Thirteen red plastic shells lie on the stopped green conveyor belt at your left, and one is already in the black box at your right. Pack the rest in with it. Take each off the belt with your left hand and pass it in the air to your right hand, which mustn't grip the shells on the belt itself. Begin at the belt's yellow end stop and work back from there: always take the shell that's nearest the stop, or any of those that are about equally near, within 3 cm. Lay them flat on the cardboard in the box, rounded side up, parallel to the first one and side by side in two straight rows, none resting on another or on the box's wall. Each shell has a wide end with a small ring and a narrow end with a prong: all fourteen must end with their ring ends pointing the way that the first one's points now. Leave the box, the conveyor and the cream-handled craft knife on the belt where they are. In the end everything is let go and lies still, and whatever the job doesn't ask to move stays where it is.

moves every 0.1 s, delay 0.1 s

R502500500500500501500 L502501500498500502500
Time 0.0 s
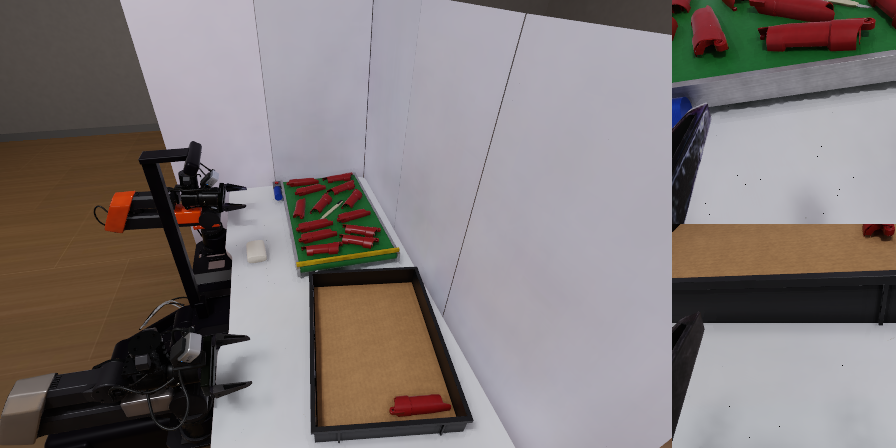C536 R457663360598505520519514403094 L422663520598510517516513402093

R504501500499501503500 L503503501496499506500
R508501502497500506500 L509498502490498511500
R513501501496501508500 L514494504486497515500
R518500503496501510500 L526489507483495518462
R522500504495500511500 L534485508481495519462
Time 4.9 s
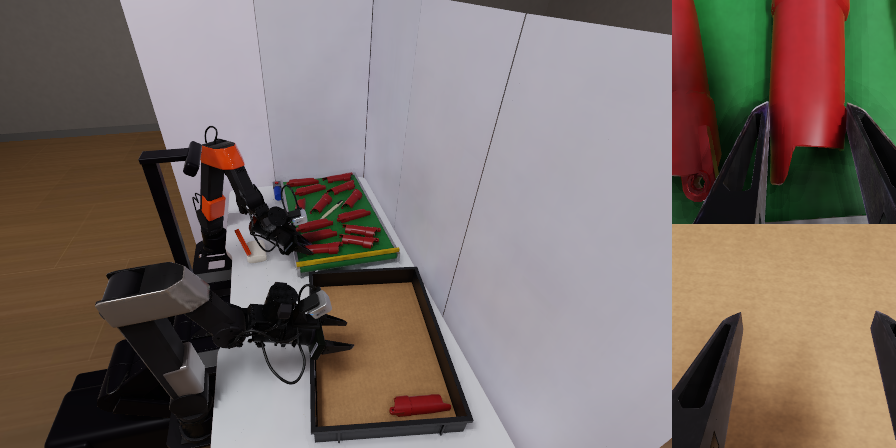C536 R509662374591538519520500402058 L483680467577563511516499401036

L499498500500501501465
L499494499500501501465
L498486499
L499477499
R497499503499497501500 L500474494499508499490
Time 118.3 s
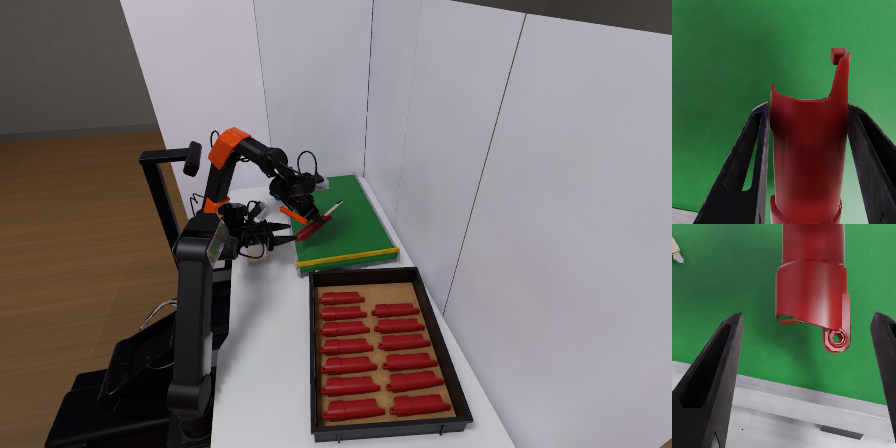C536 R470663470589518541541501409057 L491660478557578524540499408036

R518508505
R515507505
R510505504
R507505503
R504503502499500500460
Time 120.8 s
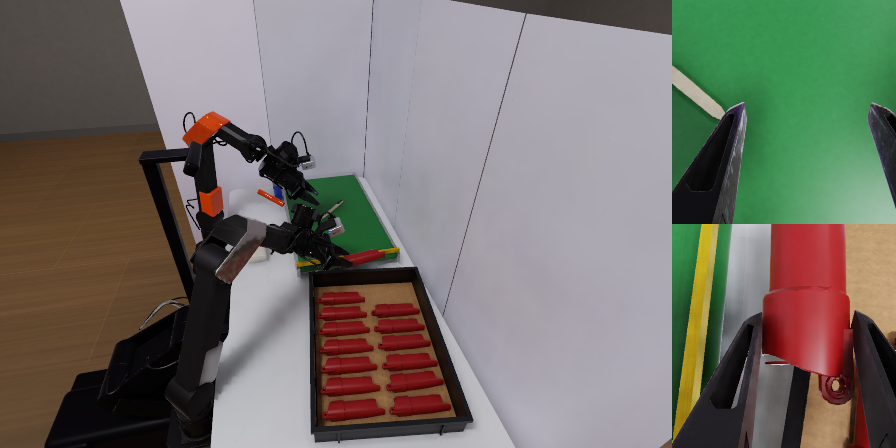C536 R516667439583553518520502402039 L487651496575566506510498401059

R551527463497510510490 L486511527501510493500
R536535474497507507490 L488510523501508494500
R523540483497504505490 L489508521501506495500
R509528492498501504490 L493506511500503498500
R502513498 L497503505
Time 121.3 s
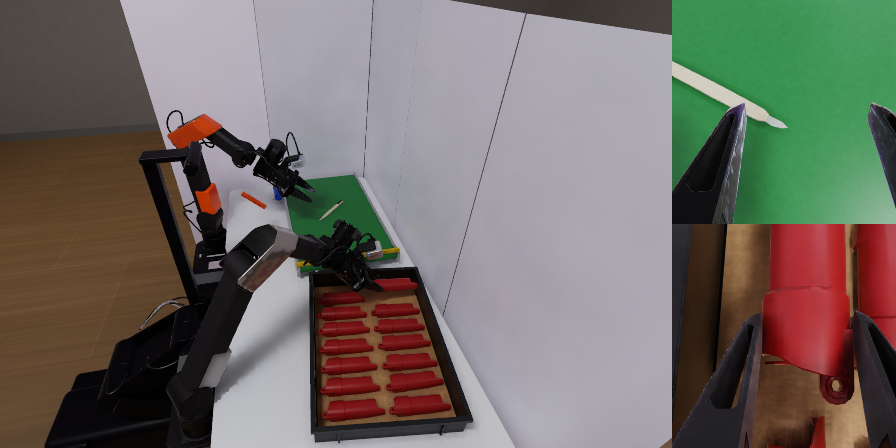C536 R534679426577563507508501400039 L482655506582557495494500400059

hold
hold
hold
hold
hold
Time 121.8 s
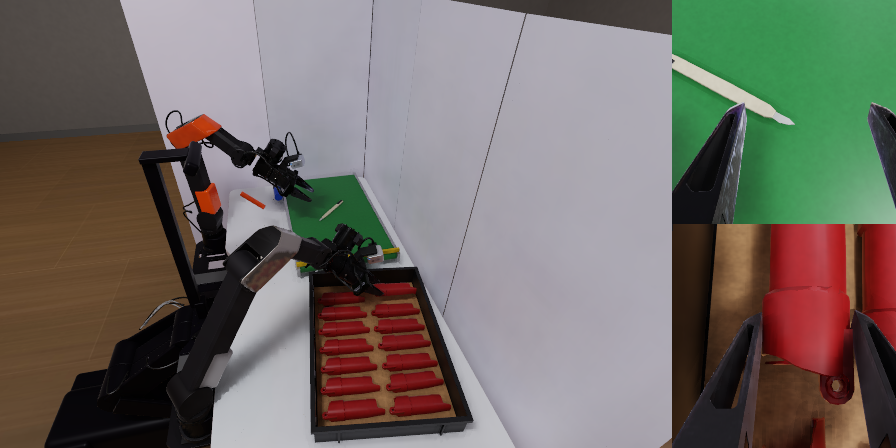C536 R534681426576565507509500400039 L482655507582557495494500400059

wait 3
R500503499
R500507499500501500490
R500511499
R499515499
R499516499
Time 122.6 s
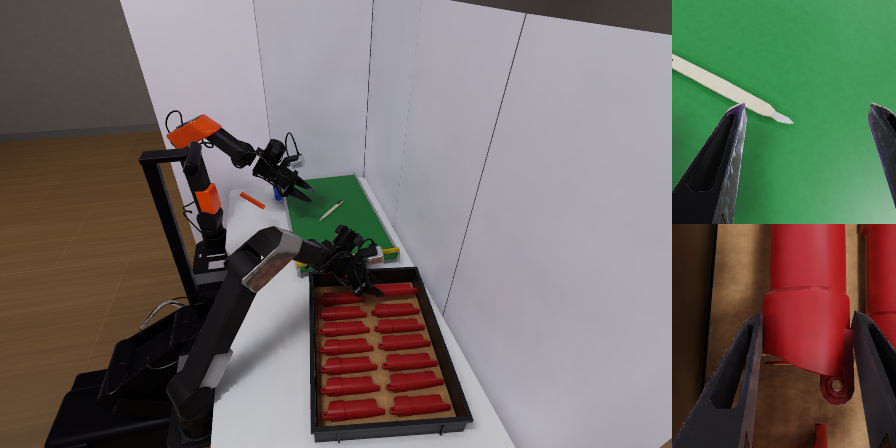C536 R534682426577564507509501400039 L482655507582557495494500400059

R499515499
R499511499
R499508499
R499504499500501500514
R500502499500501500508
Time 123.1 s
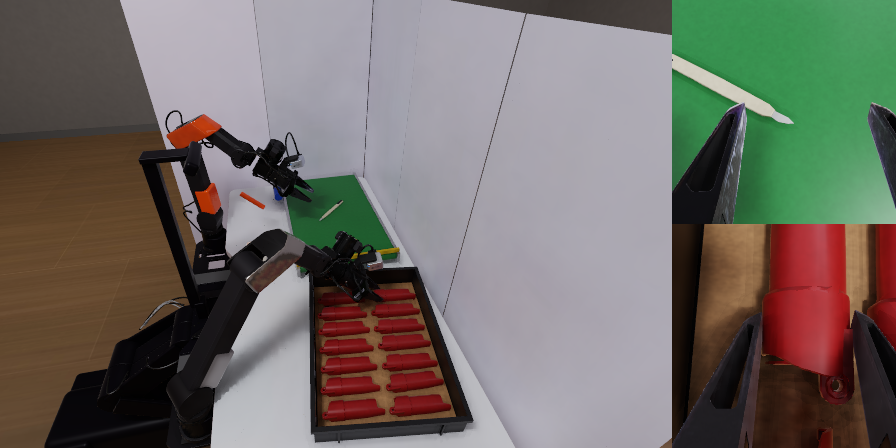C536 R534687426576564507509501400040 L482655507582557495494500400059

R500502500500500500506
R499502500
R499498500
R499493499
R499484500
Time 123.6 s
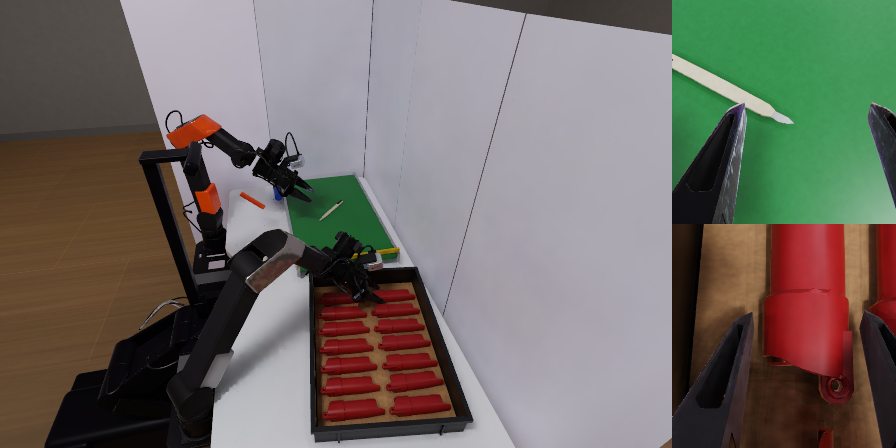C536 R534687426576565507509500400048 L482655507582557495494500400059

R500476500
R497466500501501496500
R494461499501501493500
R488454499502500488500
R482450500502499485500
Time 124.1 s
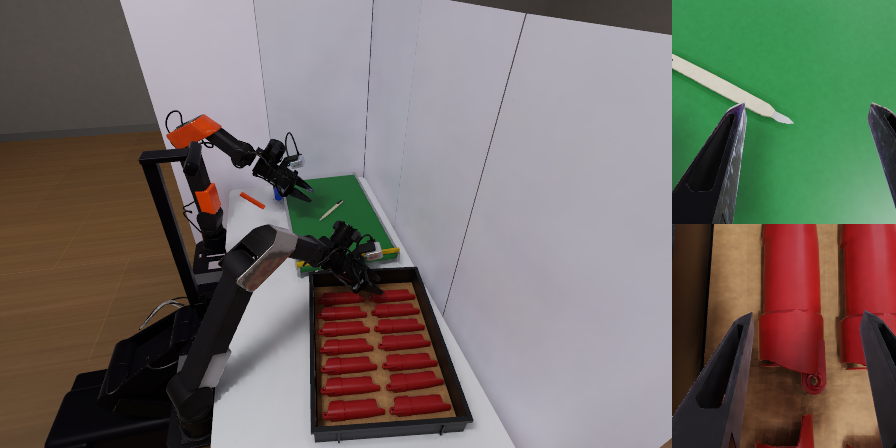C536 R533675424580560505507500400048 L482655507582557495494500400059

R480455500502499487500
R482461500502499489500
R490478500502499493500
R495492501
R498500500
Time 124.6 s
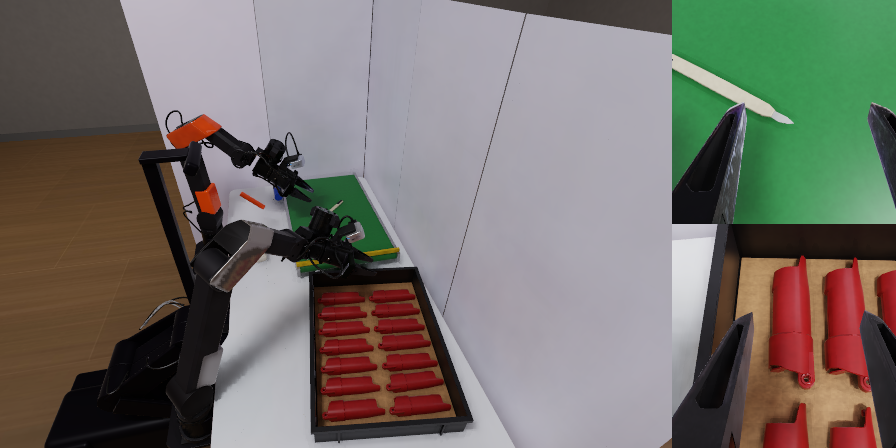C536 R527658424589545507508501400048 L482655507582557495494500400059

R498501501
R498501501
R498501501
hold
R499501501
R499501501
R498501501
R498501501
R499501501
R499501501
R498501501
hold
R498501501
R499501501
R499501501
R499501501
R498501501
R498501501
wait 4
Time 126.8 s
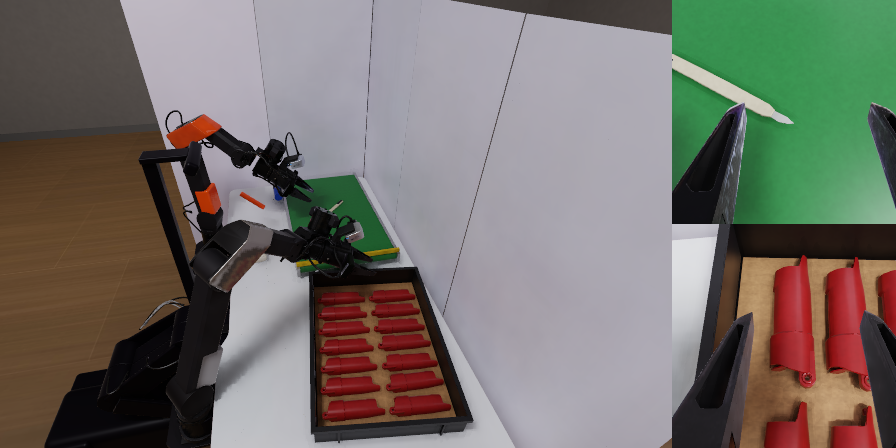C536 R527658424589545508508501400048 L482655507582557495494500400059

done
